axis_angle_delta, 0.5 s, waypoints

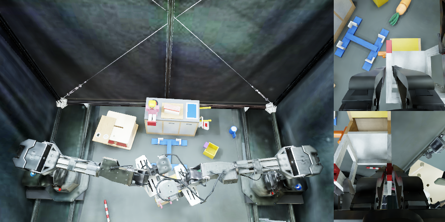R -81 -37 234, -21 42 -88, -91 -41 2, 8. L -12 34 234, 22 -44 -87, -91 -41 -2, 8. Camera -214 14 1245, 44 -1 -90, 2 -100 2

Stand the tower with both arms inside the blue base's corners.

right position: -0.9 1.9 0.5; rotation: 0.07 -0.05 -1.00 21.9; gripper: 0.0
left position: 1.1 -1.3 0.8; rotation: -0.06 0.05 -1.00 22.0; gripper: 0.0
